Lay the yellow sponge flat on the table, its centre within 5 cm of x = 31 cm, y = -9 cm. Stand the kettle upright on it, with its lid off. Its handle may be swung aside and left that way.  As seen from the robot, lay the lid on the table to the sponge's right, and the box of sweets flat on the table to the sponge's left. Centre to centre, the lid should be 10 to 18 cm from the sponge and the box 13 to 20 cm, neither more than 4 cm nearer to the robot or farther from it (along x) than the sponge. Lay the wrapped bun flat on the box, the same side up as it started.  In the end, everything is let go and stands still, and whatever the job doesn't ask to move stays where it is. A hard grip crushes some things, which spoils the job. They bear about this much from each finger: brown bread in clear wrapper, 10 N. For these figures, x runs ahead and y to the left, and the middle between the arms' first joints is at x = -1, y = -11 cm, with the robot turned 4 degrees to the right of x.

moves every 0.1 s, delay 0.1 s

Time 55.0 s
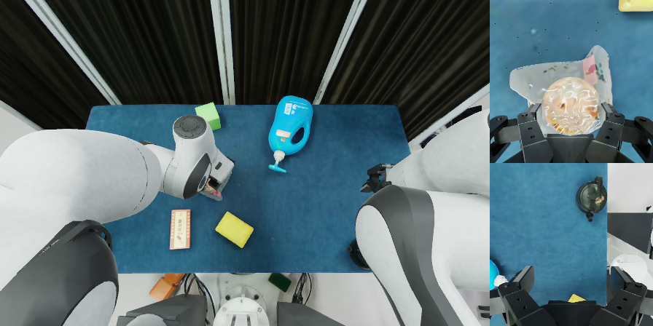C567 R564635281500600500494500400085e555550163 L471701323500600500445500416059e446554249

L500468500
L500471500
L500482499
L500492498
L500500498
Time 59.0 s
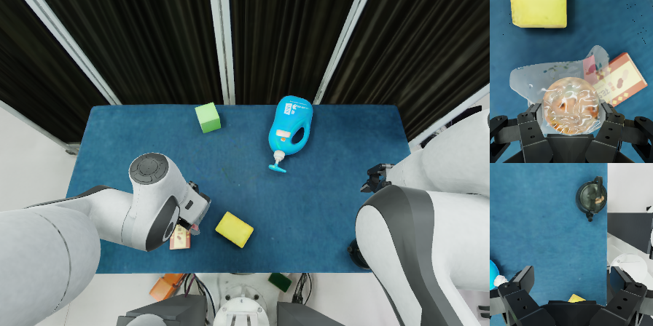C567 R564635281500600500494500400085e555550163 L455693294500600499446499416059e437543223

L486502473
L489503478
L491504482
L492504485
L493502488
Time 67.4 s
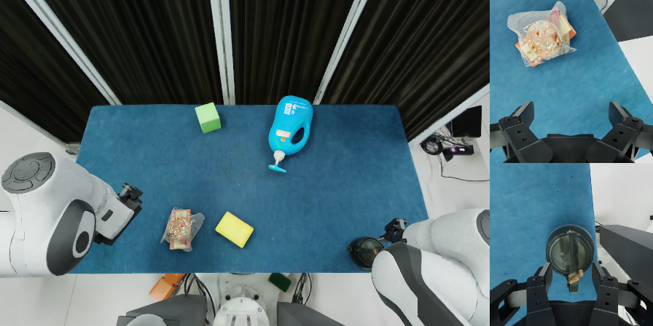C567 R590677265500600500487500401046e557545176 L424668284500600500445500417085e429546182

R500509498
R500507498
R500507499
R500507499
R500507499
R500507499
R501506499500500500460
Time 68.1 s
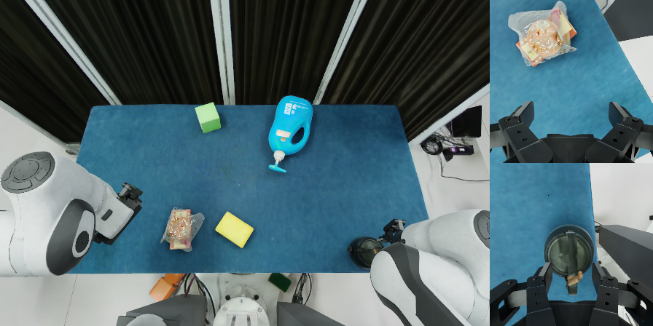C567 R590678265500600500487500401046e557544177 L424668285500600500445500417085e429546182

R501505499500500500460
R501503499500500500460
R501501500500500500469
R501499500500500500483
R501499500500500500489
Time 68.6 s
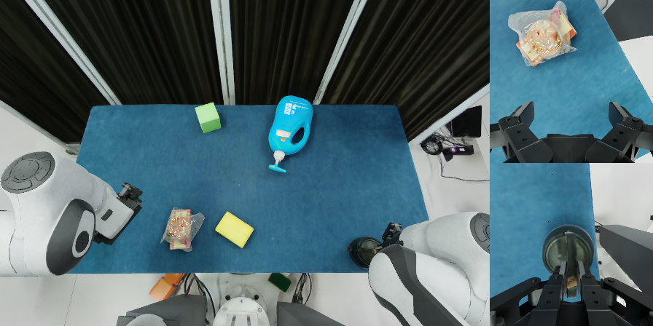C567 R590680264500600500487500401011e557544178 L424668285500600500445500417085e429546182

R501499500500500500489
R501499500500500500489
R501489500
R501479500
R494464501
R486450504
R472447508
R458450511504501500490
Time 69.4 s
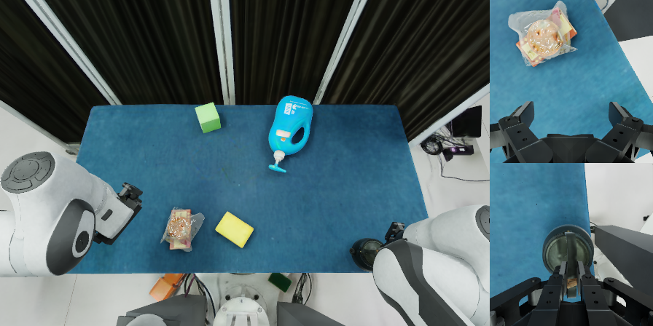C567 R590675264500600496488496401011e556545175 L424668285500600500445500416085e429546182

R453460509504501501490
R448471508503501501490
R446478508503501502490
R448483507502502502490
R446486506502502502490
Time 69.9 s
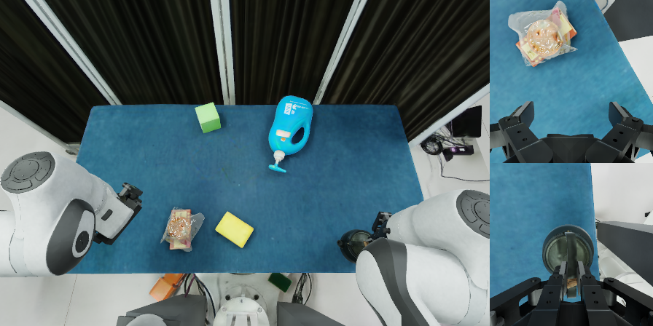C567 R576666268502600498488499401011e555549165 L424668285500600500445500416085e429546182

R445487505502502502490
R448487505502502502490
R447488505501501503490
R446488507501501503490
R449488508501502503490
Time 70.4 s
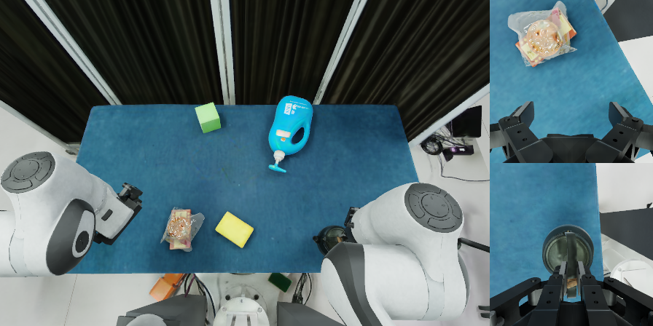C567 R560665271502600499488499401011e557549165 L424668285500600500445500416085e429546182

R446489509501502502490
R444490510
R446492510
R444493511500501503490
R443494511499502503490
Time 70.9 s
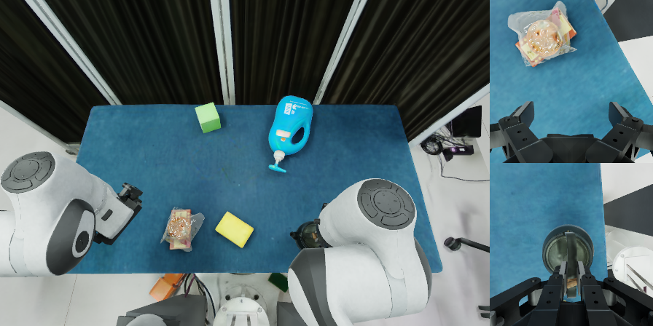C567 R543664273503600501489501401011e558548168 L424668285500600500445500416085e429546182

R446495510499502503490
R443495510499502503490
R441495510499502503490
R444494508499502503490
R442494508499502503490
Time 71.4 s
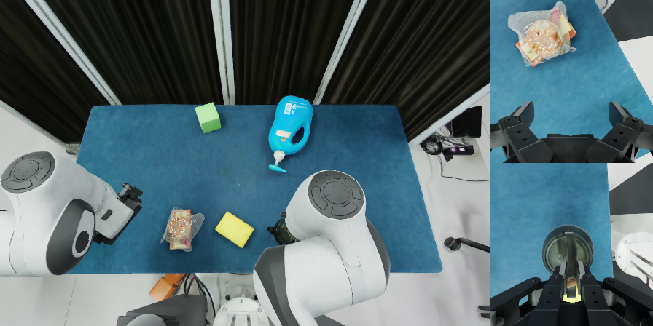C567 R529664276503600501488501401011e557545175 L424668285500600500445500416085e429546182

R440494508499502503490
R443494507499502503490
R441495506499502503490
R439497506499502503490
R443498505499502503490
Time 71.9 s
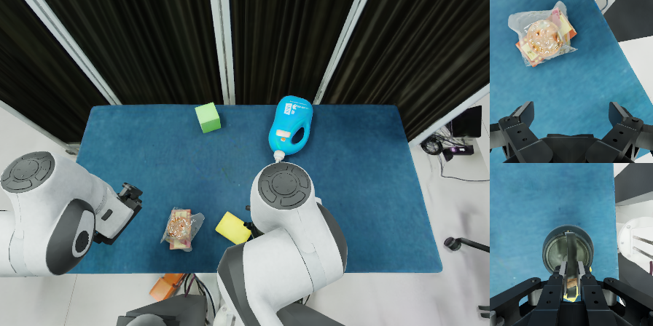C567 R513664279503600501488501401011e554543185 L424668285500600500445500416085e429546182

R445503505498502503490
R450506504498502503490
R455508504499502503490
R461506503
R470507502
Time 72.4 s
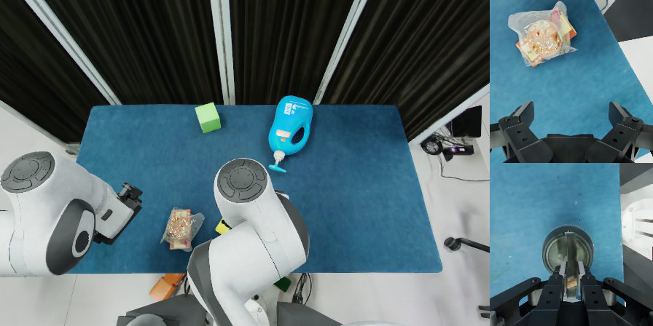C567 R498668282501600500488500401011e550542196 L424668285500600500445500416085e429546182

R478506501
R483505501
R485503501
R486500501
R487499501
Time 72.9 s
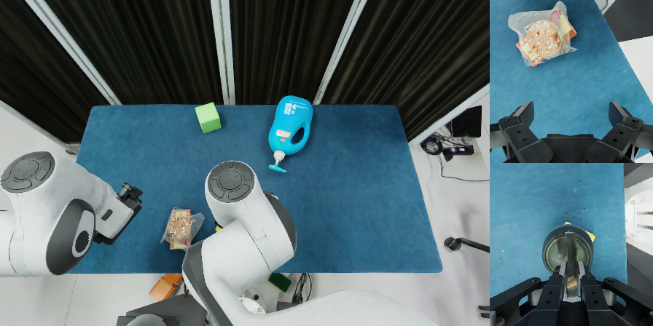C567 R494674282500600499487499401011e548542203 L424668285500600500445500416085e429546182

R488499501
R489500501
R489500500
R489498500
R489497500
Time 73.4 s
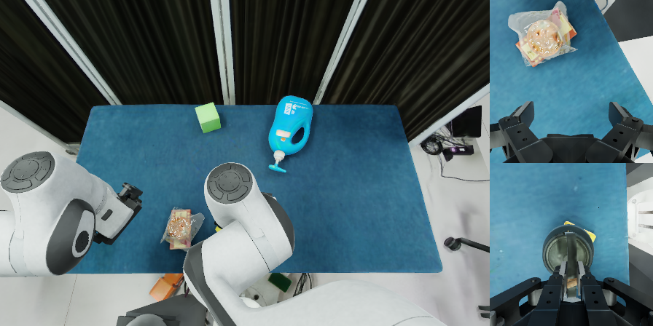C567 R494676282500600499487499401011e547542205 L424668285500600500445500416085e429546182

R489496500
R490495500
R490495500
R490495500
R490495500
R493496500
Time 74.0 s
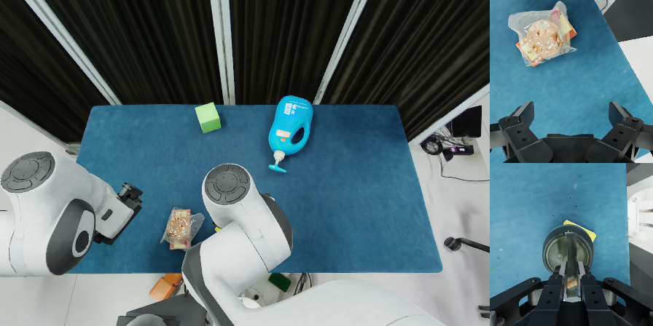C567 R493675282500600500487500401011e547542205 L424668285500600500445500416085e429546182

R496497500
hold
hold
hold
hold
R502500500499500499529
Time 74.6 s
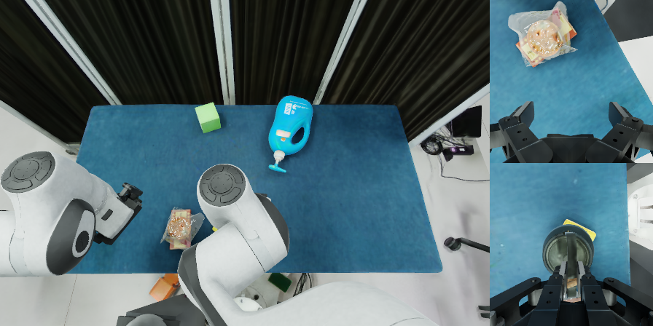C567 R491675282500600500487500401011e547542205 L424668285500600500445500416085e429546182

R502500500499500499529
R500501493499500499529
R500502485499500500521
R499505476499500500509
R499507469
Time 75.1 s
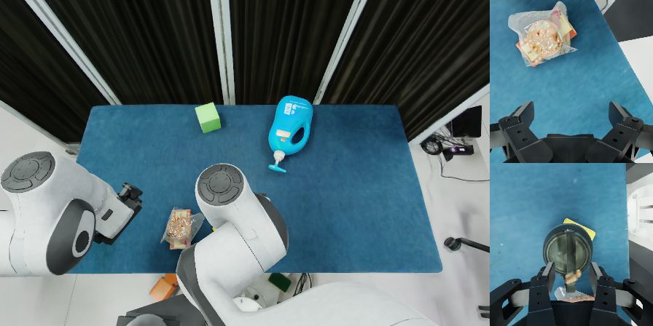C567 R490674282500600500487500401040e547542205 L424668285500600500445500416085e429546182

R500511465
R501513464
R503513469
R504513473
R505508481
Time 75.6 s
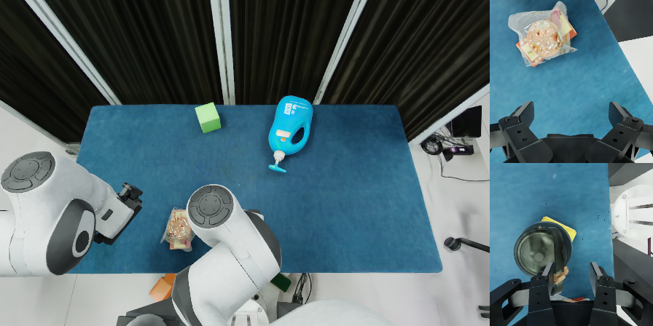C567 R488679273501600498488498401040e546542204 L424668285500600500445500416085e429546182

R506504487
R506497500
R507492509
R508492519
R508493524
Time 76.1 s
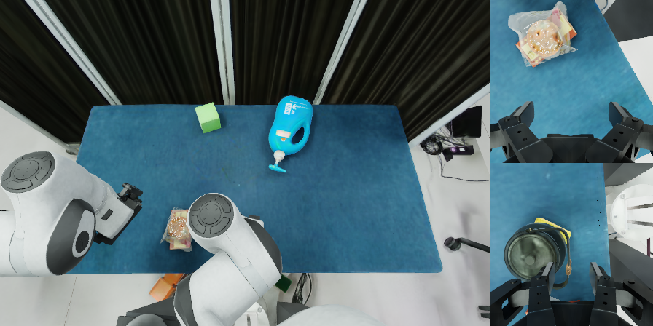C567 R488680272501600499486499401040e546543204 L424668285500600500445500416085e429546182

R509496525
R508499521
R507503517
R505505513499497499500
R505506511498497499500
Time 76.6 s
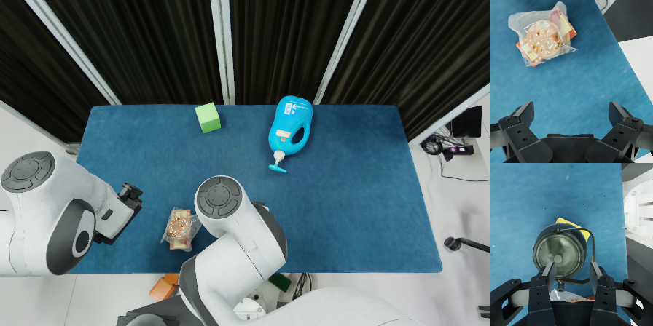C567 R490678280500600501485501401040e546543206 L424668285500600500445500416085e429546182

R504505510498498500500
R505505509
R505504510
R505504507
R504504504
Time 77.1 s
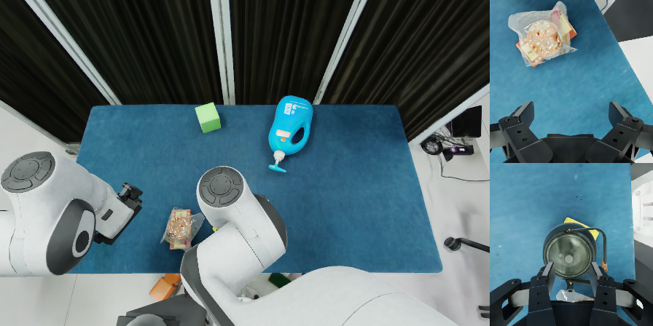C567 R490678283499600501485501401040e546543209 L424668285500600500445500416085e429546182

R504504502499497499500
R504504500499497499500
R504503500
R504503500
R504503500
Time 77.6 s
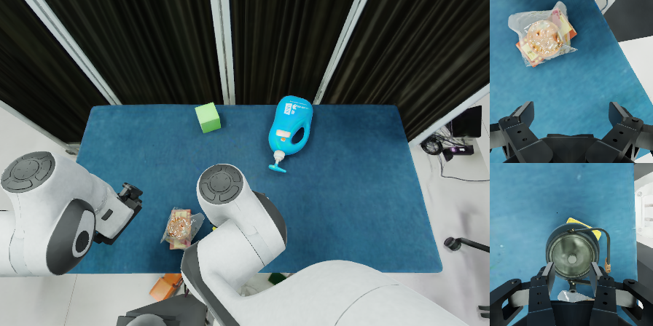C567 R490678284500600501486501401040e546543211 L424668285500600500445500416085e429546182

R503502500
R502501500
R500501499
hold
hold
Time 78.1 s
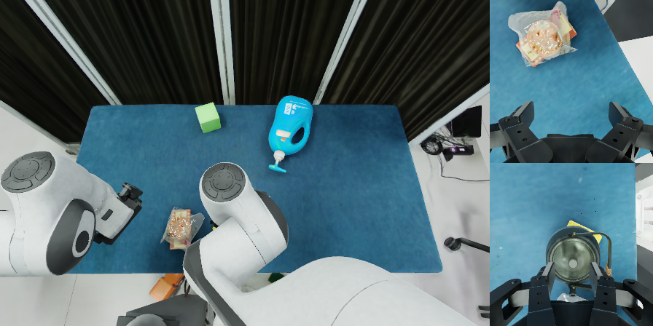C567 R491679284500600500487500401040e546543211 L424668285500600500445500416085e429546182

hold
R499505500
R500509500
R500512500
R499513501
R499513502
R498513503
R498512503501503501500
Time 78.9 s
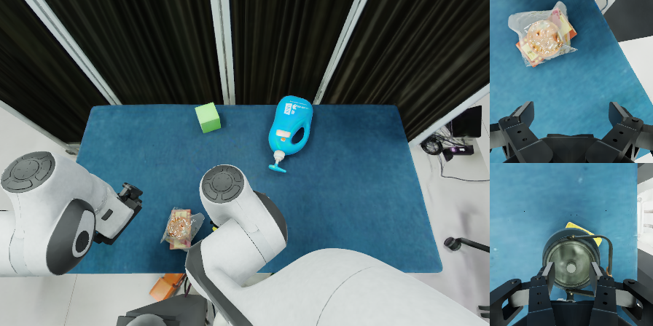C567 R492683284501600499489499401040e545544215 L424668285500600500445500416085e429546182

R499508502501503501500
R499505501501503501500
R499502501502502501500
R499500502502502501500
R499500502502502501500
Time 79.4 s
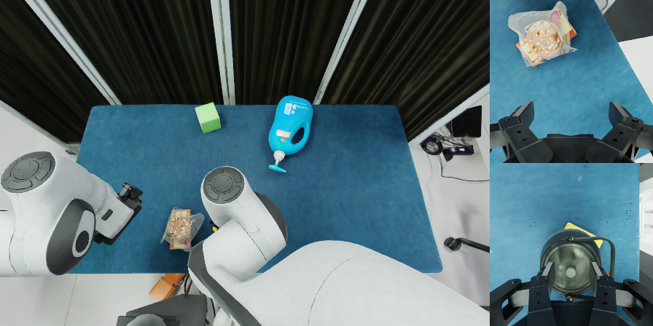C567 R492685284501600498489498401040e545544217 L424668285500600500445500416085e429546182

R499500501502503501500
R499500501502503501500
hold
R501501499501501500460
R502501499501500500460
R502501498500500500460
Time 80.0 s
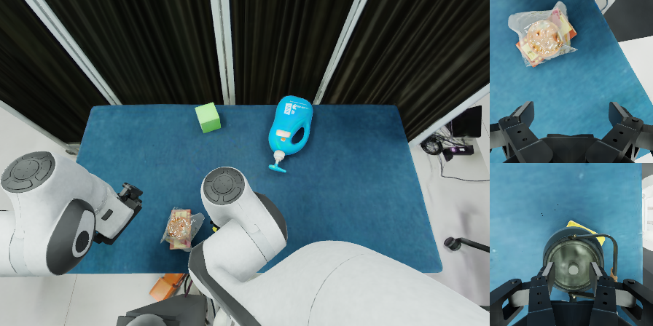C567 R491685285500600500487500401033e545544217 L424668285500600500445500416085e429546182

R501500499500500500475
R501500499500500500487
R501500499500500500488
R501500499500500500488
hold
R501490499
R501482499
R508471499
R515460499
R529462499
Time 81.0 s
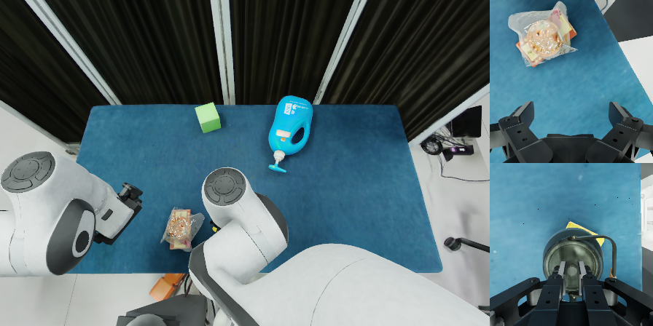C567 R492683284500600499486499401013e546544214 L424668285500600500445500416085e429546182

R541469499
R544479497
R548489495
R549494494
R546495494
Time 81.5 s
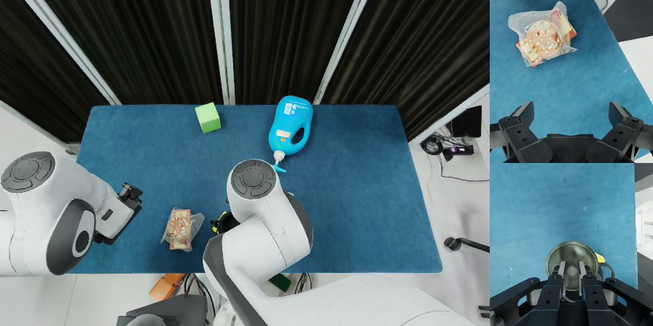C567 R506677285501600500486500401013e549542204 L424668285500600500445500416085e429546182

R543502495
R541508496
R529507497
R522517498
R516526499
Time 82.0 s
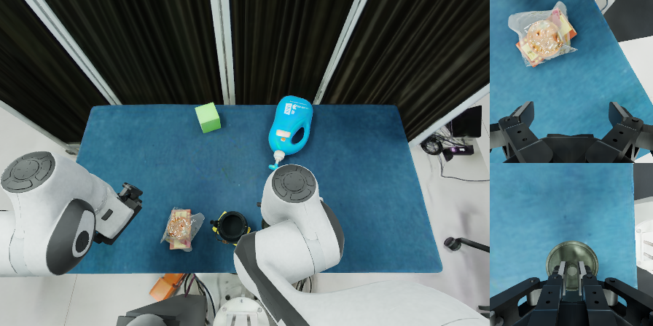C567 R521681284502600499486499401013e551542202 L424668285500600500445500416085e429546182

R511527500
R506534501
R503535503
R500533505
R499530505
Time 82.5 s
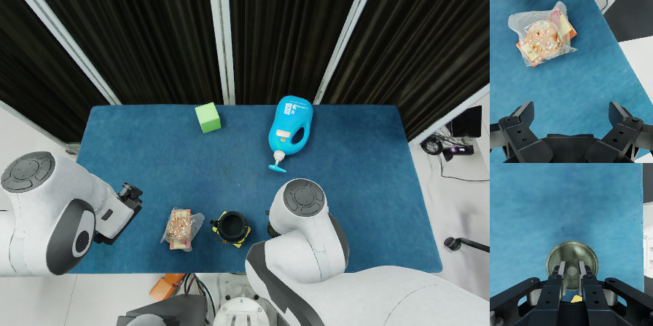C567 R525691282501600501487501401013e551542209 L424668285500600500445500416085e429546182

R498525505
R498520506
R498515507
R498512508
R498511509
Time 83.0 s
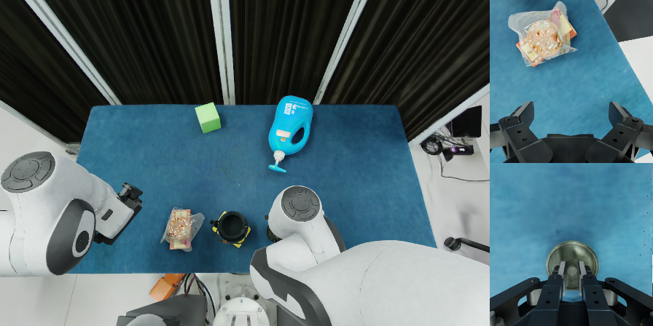C567 R525699281501600500487500401013e550545220 L424668285500600500445500416085e429546182

R498511510
R499512509
R498510509
R498508509
R498505509
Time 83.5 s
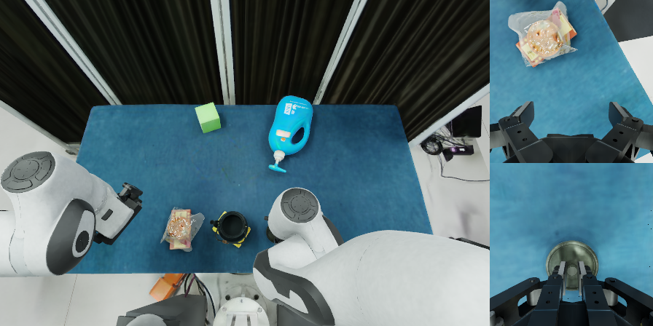C567 R525702281500600500487500401013e550546224 L424668285500600500445500416085e429546182

R498503509
R498502509
R498502508
R498502507
R499502504
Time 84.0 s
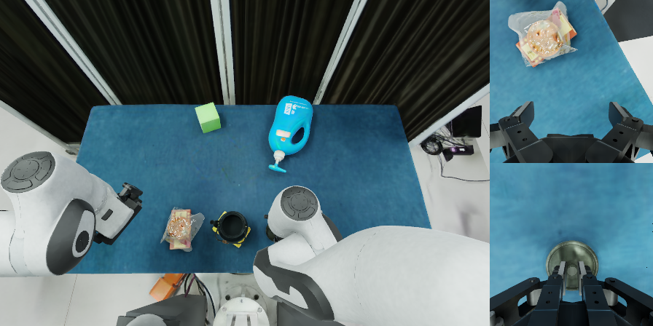C567 R525702283500600500487500401013e550546225 L424668285500600500445500416085e429546182

R499502502
hold
hold
hold
hold
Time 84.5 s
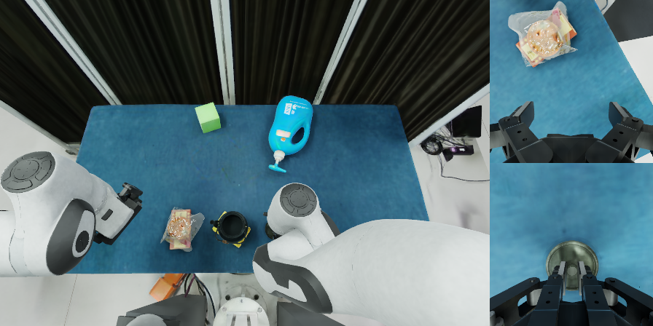C567 R525703284500600500487500401013e550547227 L424668285500600500445500416085e429546182

hold
R500499498500500500528
R500499499500500500528
R500491499500500500528
R500482499500500500519
R501465499500500500508
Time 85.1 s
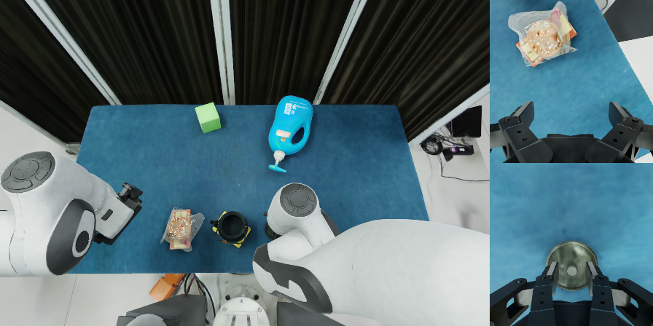C567 R524703284500600500487499401036e550546226 L424668285500600500445500416085e429546182

R503448500
R509431500
R513421499
R517422497503499500500
R518427495503499501500
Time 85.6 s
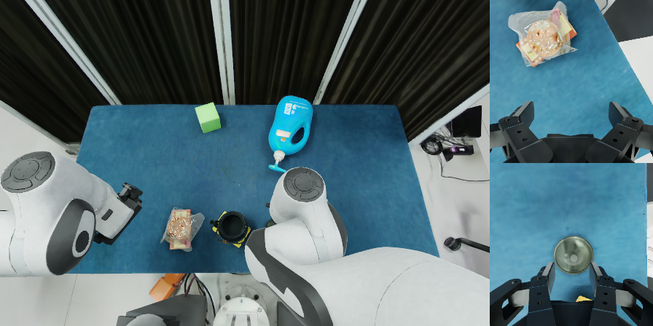C567 R526684285501600497486498401040e551543208 L424668285500600500445500416085e429546182

R516442494503499501500
R512456493502499502500
R505474493501499503500
R501487493500499503500
R498494493500499503500
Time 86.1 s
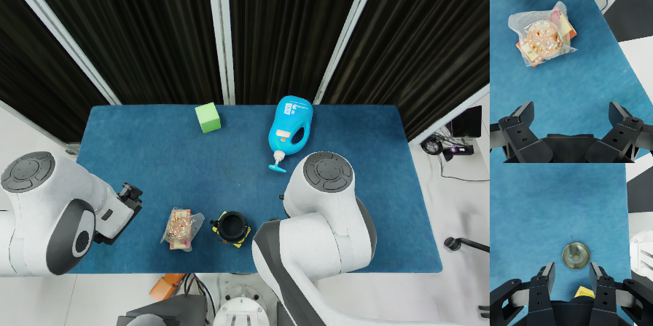C567 R532669285503600500486500401040e553542189 L424668285500600500445500416085e429546182

R497497493500499503500
R497497493500499503500
R497497493500499503500
R498497494
R500497495
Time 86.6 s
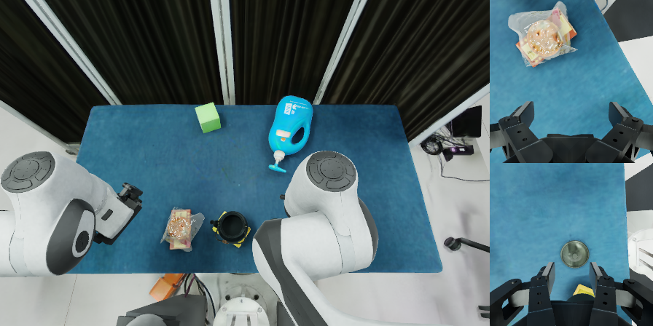C567 R531669285501600499486499401040e553542188 L424668285500600500445500416085e429546182

R501497496
R501497497
R500498498
hold
hold
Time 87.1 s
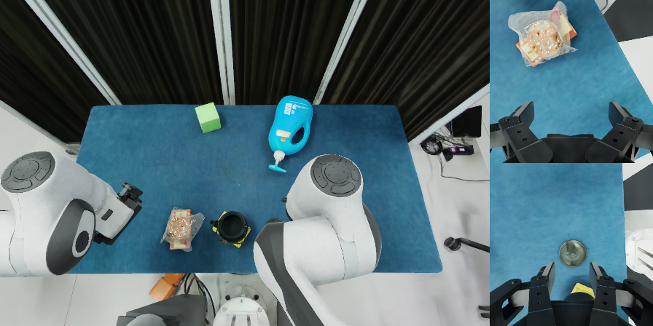C567 R531668283500600500487500401040e553543185 L424668285500600500445500416085e429546182

hold
hold
hold
hold
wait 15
R500499502
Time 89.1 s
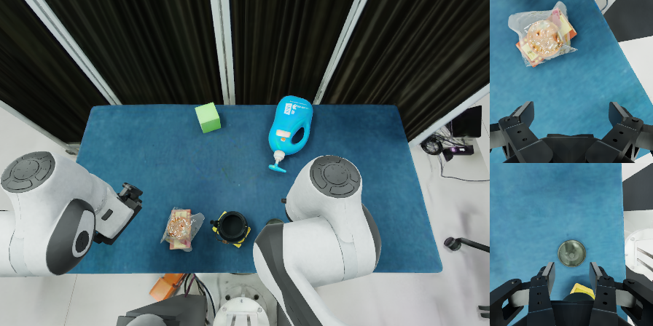C567 R531668283500600500487500401040e553543185 L424668285500600500445500416085e429546182

hold
hold
hold
hold
hold
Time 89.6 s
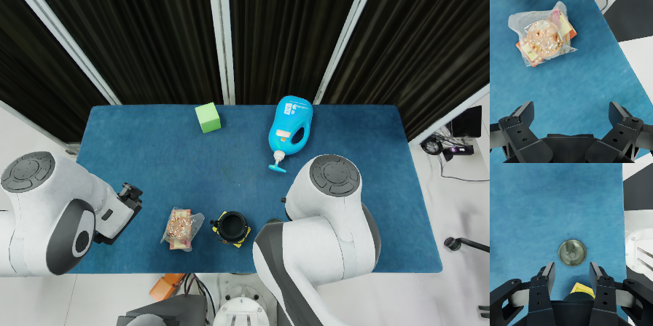C567 R531668283500600500487500401040e553543186 L424668285500600500445500416085e429546182

done
